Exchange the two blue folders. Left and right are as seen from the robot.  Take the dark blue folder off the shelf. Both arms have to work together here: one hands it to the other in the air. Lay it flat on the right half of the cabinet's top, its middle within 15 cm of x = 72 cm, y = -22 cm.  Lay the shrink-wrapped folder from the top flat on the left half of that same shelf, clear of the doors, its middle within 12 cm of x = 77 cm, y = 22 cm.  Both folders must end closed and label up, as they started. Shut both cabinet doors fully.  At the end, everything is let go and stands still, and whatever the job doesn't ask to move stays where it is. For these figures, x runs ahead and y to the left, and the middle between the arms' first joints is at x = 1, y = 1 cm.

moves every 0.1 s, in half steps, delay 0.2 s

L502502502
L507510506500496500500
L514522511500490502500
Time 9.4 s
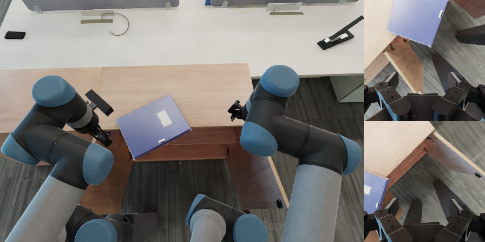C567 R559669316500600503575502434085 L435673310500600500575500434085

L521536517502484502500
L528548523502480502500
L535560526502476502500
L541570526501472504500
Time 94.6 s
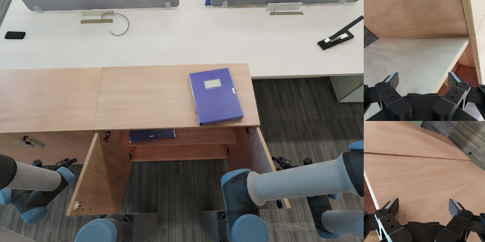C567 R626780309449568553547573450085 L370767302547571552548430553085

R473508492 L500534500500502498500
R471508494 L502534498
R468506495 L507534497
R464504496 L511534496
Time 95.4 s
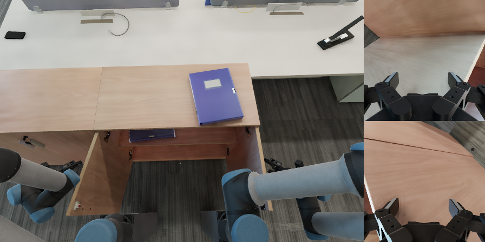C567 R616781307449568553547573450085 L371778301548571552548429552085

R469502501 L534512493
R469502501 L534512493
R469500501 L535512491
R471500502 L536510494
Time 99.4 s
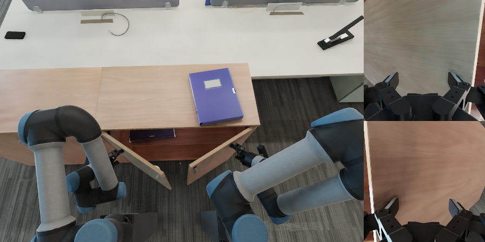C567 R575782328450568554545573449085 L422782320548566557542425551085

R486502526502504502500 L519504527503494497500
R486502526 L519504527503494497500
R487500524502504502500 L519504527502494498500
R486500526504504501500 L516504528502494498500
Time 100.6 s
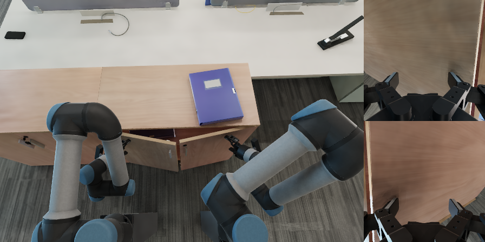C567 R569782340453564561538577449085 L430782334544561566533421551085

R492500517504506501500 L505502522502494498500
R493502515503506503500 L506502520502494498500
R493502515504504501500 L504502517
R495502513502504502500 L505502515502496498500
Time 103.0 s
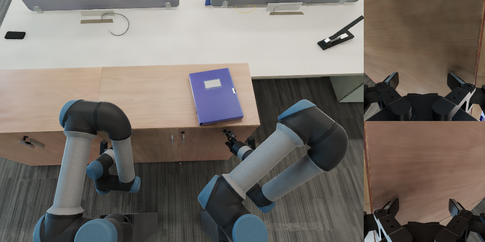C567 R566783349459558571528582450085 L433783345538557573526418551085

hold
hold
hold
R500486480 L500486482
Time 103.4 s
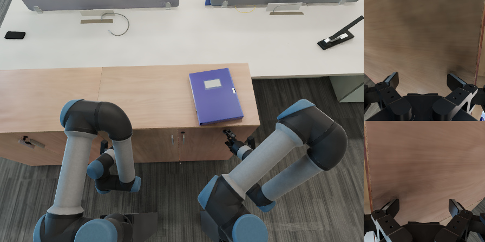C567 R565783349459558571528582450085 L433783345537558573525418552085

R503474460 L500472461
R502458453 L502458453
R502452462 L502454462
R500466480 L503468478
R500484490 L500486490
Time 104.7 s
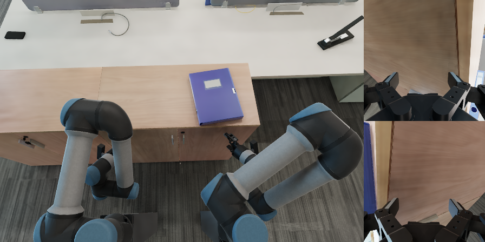C567 R566775341459558571529582450085 L433775337537557573525418551085

hold
hold
hold
hold
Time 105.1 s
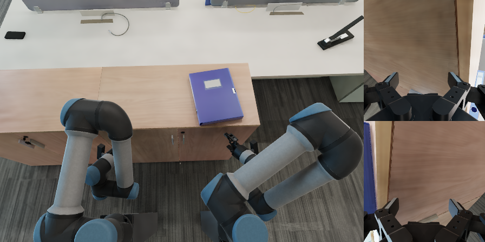C567 R566775341459558571529582450085 L433775337537557573525418551085

hold
hold
hold
hold
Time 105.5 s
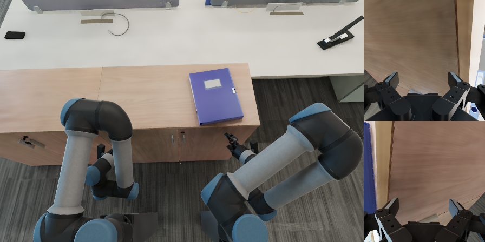C567 R566775341459558571529582450085 L433775337537557573525418551085

done
